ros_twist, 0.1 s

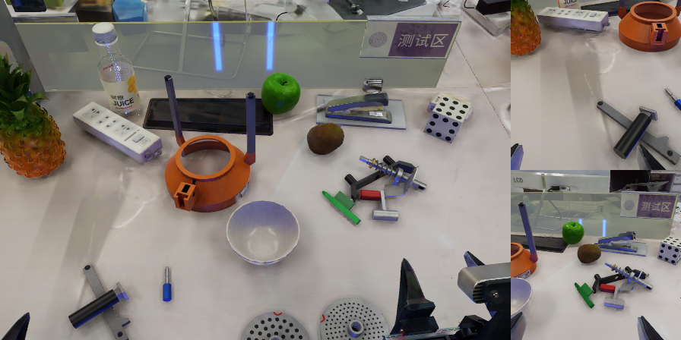R 288 -225 180, 99 12 -12, 12 -99 -4, 69. L 262 270 132, 90 -17 -41, -23 -97 -9, 71. Camera 71 -26 604, 65 -1 -76, -1 -100 0

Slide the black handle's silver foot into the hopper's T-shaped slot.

right_twist: {linear: {x: 0.057, y: 0.057, z: 0.003}, angular: {x: 0.03, y: 0.03, z: 0.05}}
right_gripper: {position: 0.065}
left_twist: {linear: {x: 0.011, y: -0.007, z: -0.015}, angular: {x: 0.15, y: 0.25, z: -0.10}}
left_gripper: {position: 0.067}
